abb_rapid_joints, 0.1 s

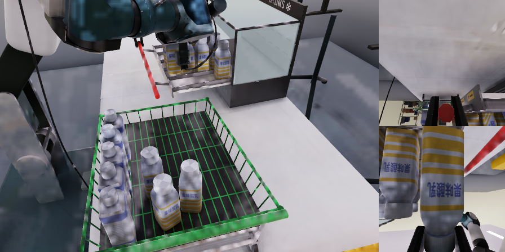R joints -49 -73 39 -102 -132 59 6, 309 -117 267, -14 85 -51, -99 -16 2, 36. L joints -1 56 -5 -124 77 67 -26, 204 201 130, 3 -57 -82, 100 6 0, 15. Camera 195 -957 575, 15 76 -63, 98 -21 -3
T_ROB_R: MoveAbsJ [-49.2,-72.7,39.3,-101.7,-132.3,59.4,5.8], vmax, fine, tool0;
T_ROB_R: g_MoveTo 36.2;
T_ROB_L: MoveAbsJ [-0.6,55.9,-5.0,-124.1,76.8,66.9,-26.0], vmax, fine, tool0;
T_ROB_L: g_MoveTo 15.0;

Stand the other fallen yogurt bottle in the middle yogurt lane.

T_ROB_R: MoveAbsJ [-51.2,-64.1,39.0,-92.6,-135.6,67.1,-1.7], vmax, fine, tool0;
T_ROB_R: g_MoveTo 0.0;
T_ROB_L: g_MoveTo 0.0;
